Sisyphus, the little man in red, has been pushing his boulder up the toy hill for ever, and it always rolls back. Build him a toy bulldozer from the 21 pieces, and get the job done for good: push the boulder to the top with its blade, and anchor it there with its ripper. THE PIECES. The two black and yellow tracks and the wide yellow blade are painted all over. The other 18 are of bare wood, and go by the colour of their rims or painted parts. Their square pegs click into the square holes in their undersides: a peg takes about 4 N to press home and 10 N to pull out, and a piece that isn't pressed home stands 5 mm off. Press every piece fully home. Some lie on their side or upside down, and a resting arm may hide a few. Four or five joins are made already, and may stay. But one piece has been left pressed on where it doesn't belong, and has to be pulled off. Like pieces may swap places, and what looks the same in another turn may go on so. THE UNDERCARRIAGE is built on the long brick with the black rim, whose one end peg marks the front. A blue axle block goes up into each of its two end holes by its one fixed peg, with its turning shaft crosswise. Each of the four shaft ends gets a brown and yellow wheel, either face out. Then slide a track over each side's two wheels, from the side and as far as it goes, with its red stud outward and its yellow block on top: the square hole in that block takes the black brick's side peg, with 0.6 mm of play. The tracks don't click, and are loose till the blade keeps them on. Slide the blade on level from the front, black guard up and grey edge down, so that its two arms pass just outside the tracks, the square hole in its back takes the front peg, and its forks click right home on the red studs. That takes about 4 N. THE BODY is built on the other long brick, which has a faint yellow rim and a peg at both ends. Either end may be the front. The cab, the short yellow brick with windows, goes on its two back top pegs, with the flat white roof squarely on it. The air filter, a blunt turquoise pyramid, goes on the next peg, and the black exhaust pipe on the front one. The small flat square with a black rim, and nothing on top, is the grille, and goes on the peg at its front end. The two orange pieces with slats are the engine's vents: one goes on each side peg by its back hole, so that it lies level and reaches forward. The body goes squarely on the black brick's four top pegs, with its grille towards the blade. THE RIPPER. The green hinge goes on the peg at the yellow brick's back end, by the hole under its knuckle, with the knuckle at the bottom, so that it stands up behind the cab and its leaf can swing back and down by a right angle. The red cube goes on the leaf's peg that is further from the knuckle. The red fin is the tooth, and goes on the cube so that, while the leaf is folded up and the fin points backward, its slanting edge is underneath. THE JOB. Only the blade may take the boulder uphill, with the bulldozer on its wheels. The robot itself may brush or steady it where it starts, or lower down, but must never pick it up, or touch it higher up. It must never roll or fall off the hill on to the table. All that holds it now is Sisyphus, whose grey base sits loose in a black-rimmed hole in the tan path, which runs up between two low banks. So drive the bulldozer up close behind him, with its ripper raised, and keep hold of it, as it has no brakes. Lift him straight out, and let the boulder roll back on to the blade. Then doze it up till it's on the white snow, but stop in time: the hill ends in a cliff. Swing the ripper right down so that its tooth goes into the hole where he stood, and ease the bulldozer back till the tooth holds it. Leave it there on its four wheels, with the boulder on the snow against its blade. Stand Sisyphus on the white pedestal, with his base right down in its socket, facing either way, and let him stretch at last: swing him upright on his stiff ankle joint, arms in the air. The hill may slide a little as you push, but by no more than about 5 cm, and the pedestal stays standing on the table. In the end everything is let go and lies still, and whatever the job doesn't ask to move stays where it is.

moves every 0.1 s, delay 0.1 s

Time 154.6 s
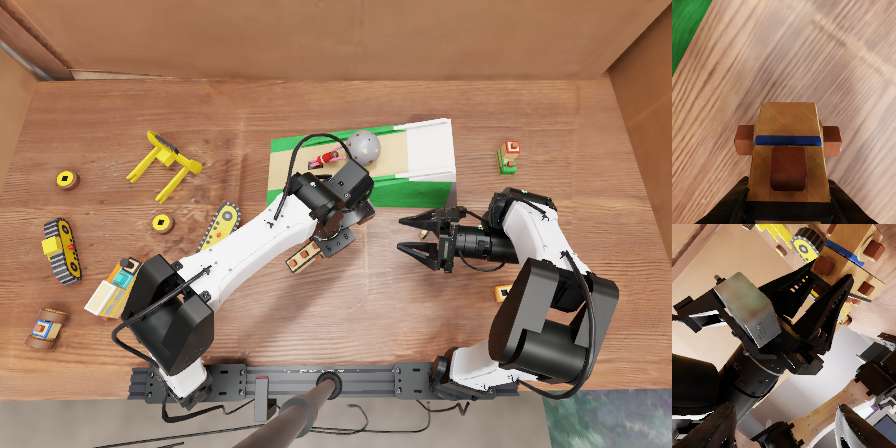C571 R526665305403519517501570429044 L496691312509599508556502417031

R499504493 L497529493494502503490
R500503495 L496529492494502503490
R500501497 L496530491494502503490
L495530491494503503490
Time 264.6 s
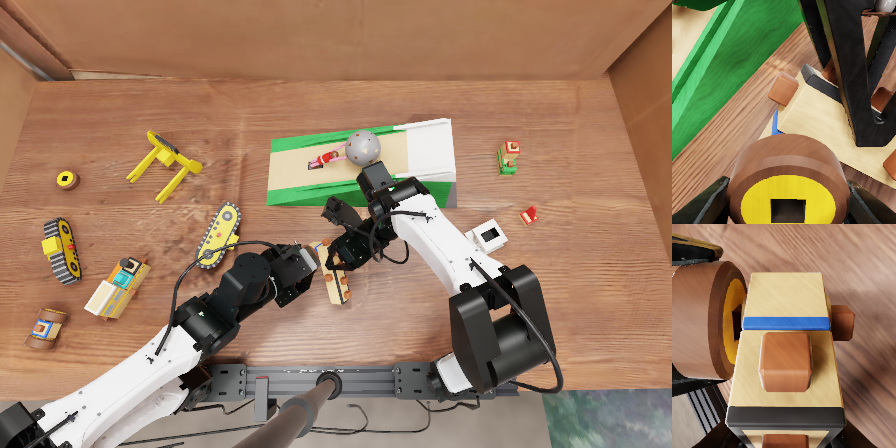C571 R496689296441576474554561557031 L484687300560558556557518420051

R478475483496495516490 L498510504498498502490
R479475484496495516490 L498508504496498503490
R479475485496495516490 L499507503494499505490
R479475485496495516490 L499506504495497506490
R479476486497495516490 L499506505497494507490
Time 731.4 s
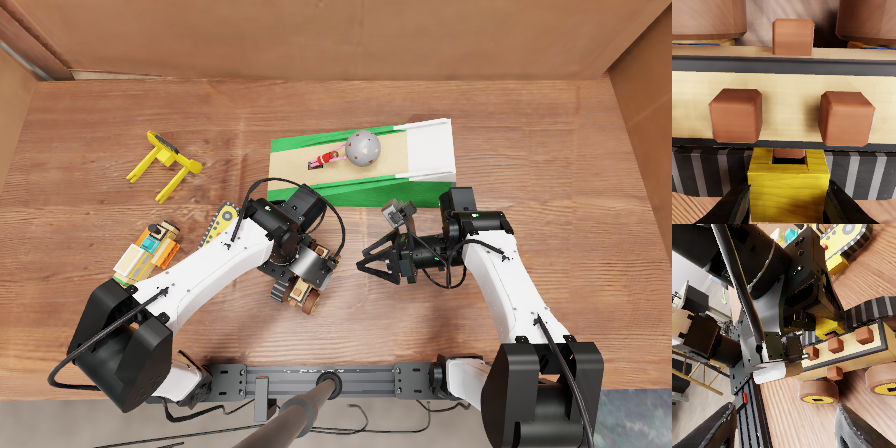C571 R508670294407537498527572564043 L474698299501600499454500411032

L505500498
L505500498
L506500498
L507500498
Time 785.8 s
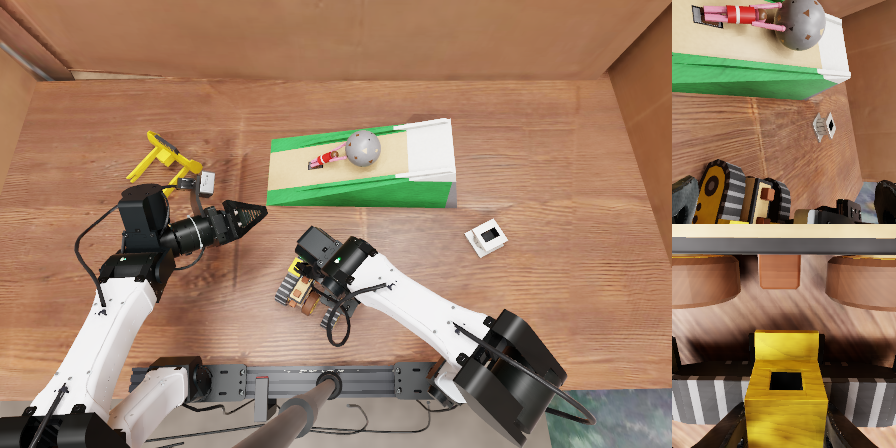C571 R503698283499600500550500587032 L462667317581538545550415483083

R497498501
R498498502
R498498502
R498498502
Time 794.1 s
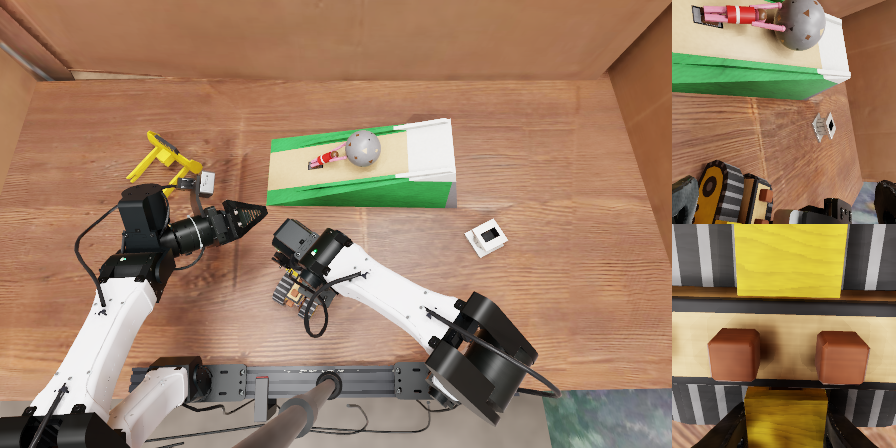C571 R492698288494600502551501586032 L462667317581538545550415483083

R504501499
R504501499
R504501499
R503501499
R503501499
R503501499
R503501499
R503501499
R503501499
R503501499
R503501500
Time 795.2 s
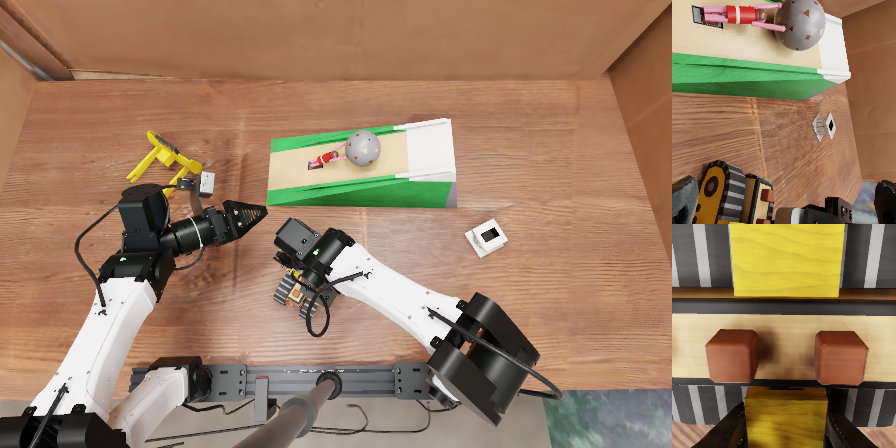C571 R493698287494600502551501586032 L462667317581538545550415483083

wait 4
R499500501
R497500501500500498490
R495500502
R493499504
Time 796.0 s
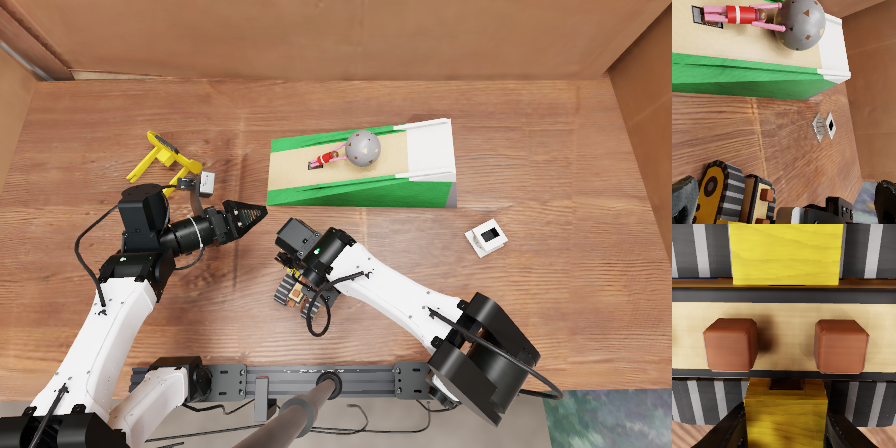C571 R494698287496600500551502586032 L462667317581538545550415483083

R487499508
R485499509
R485499508
R485499508502500502490
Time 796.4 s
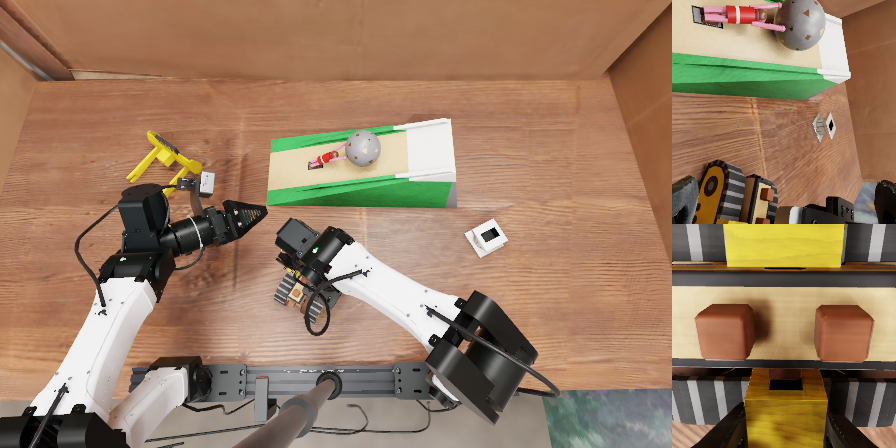C571 R495698287498600500551501586032 L462667317581538545550415483083

R486498507502500503490
R487498506502500503490
R488498505502500503490
R488498505501500503490
R488498505
R488498505501500503490
R487498505502500503490
R487498504502500503490
R488498504
R488498505
R488498505
R488498505
R488498505
R488498505
R489498505
R490498505
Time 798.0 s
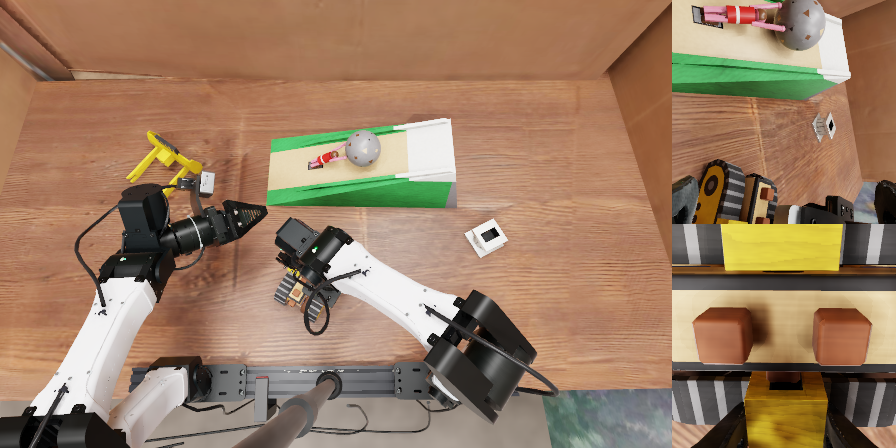C571 R494698287498600500551500586032 L462667317581538545550415483083

R492498503
R493498502
R493498502
R493498502
R493498502
R493498502
R494499502
R495499501
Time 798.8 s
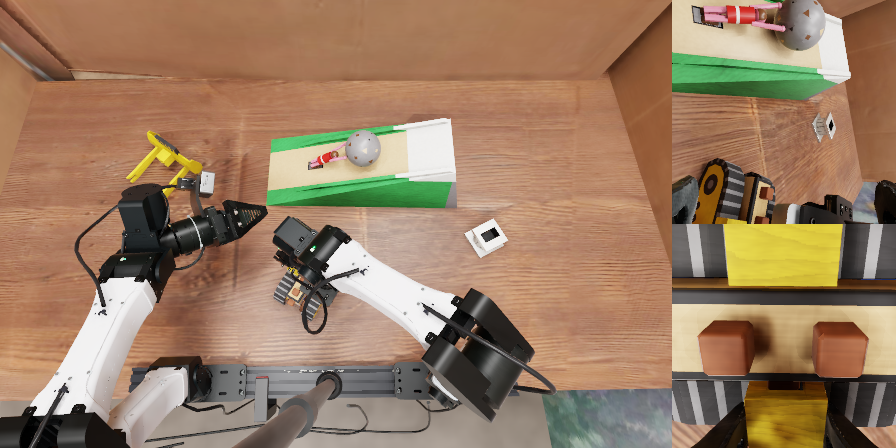C571 R493698288497600501552500586032 L462667317581538545550415483083

R497499501
R497499501
R497499501
R497499501
R497499501
R498499501
hold
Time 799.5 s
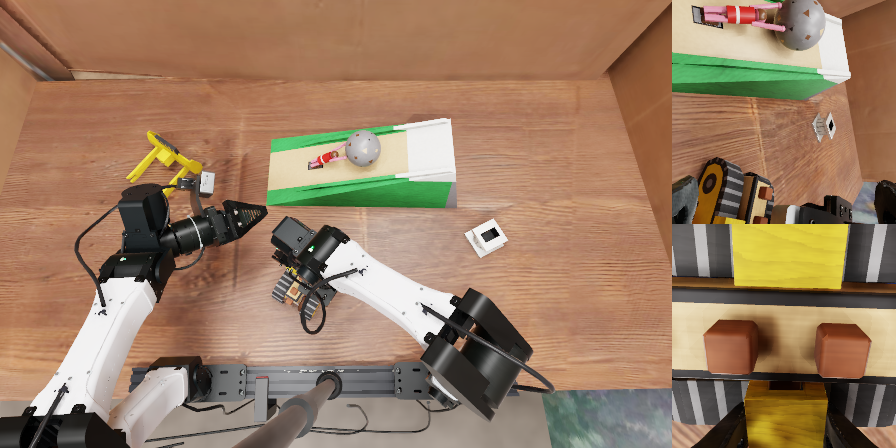C571 R492698288497600501551500586032 L462667317581538545550415483083

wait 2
R501500499500502500490
R501500498500503500490
R505501496500503499490
R507501495
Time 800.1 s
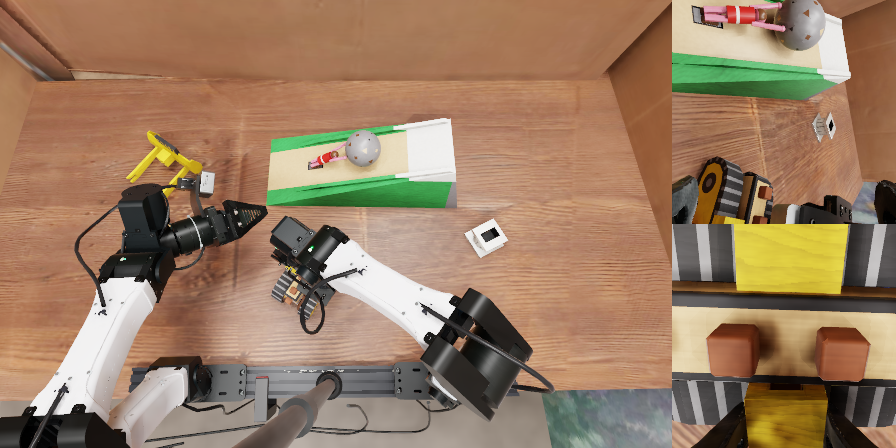C571 R492698288496600502552500585032 L462667317581538545550415483083

R508501495
R509501495
R509501494
R509501494
R509501494
R509501494
R509501495
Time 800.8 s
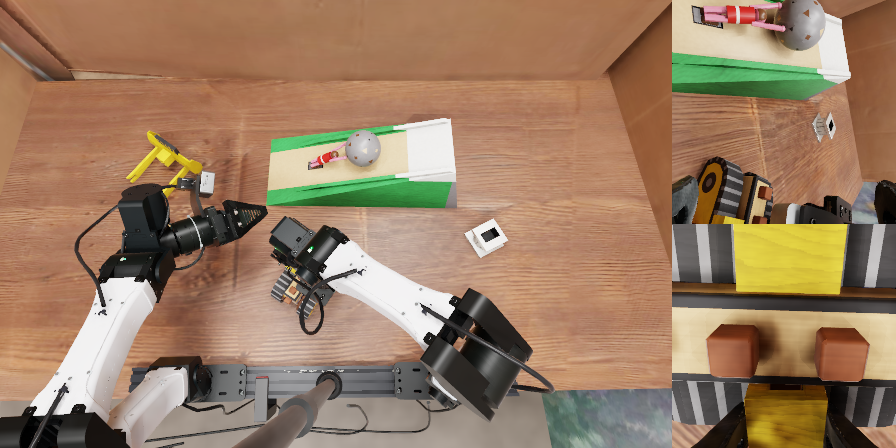C571 R491698288496600502554500584032 L462667317581538545550415483083

R508501495
R506501497
R506501497
R506501497
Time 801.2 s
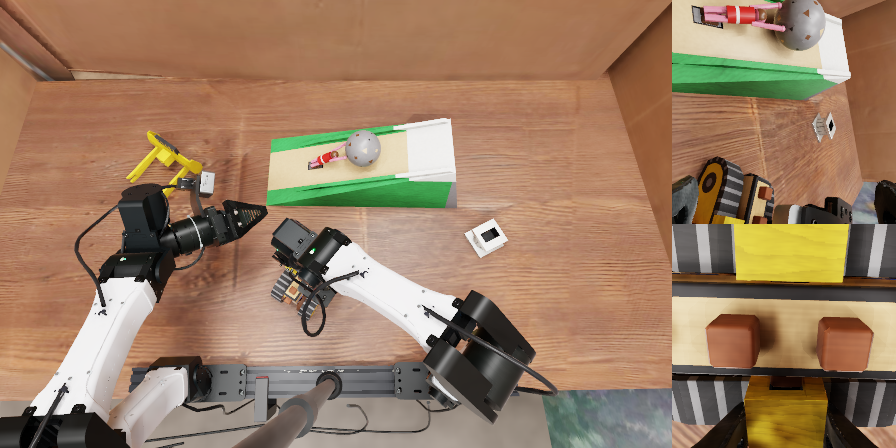C571 R492698288496600502554500584032 L462667317581538545550415483083

R506501497
R505500497
R505500498
R505500498
R505500498
R505500498
R505500498
R504500498
R503500499
R502500499
R502500499
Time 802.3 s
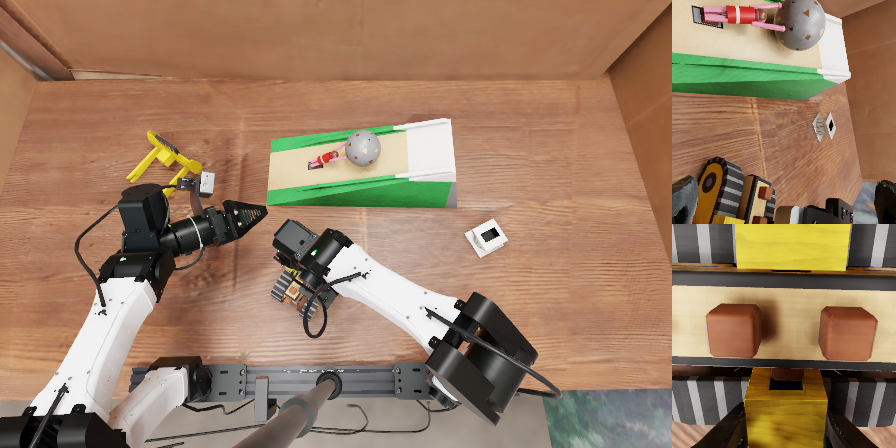C571 R493698287496600502554500584032 L462667317581538545550415483083

R502501499
R502501499
R502500499
R502500499
R502500499
R502500499
R502500499
R502500499
R501501500501501500490
R499501501
R498501501
R497501502
R496501503
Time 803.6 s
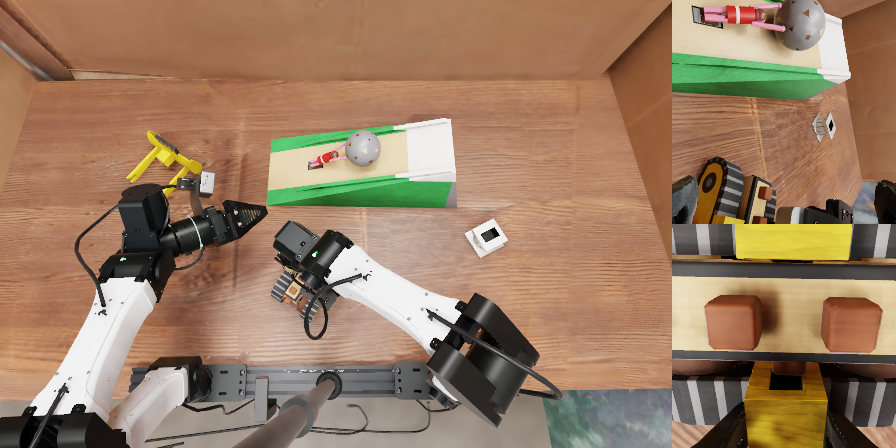C571 R493698287496600502554500584032 L462667317581538545550415483083

R496501504
R495500504
R494500504
R493500505
R492500506
R490500507
R489500508
R488500509
R488500509
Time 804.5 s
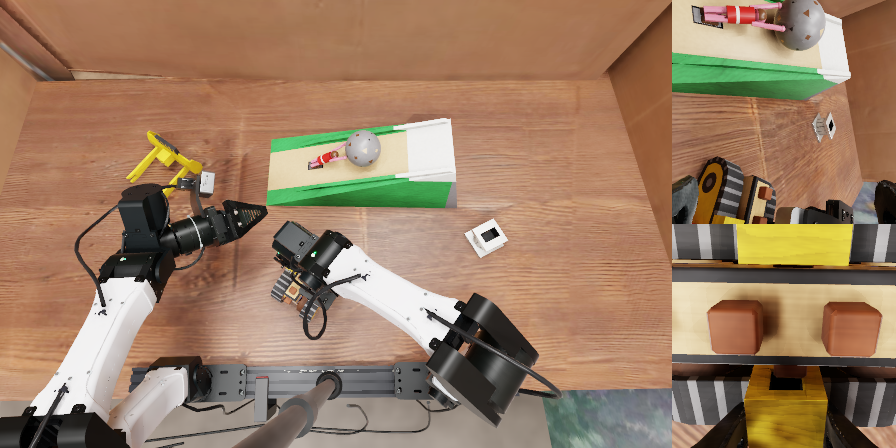C571 R493698287496600502554500584032 L462667317581538545550415483083

R488500509
R488500509
R489500508
R490500507
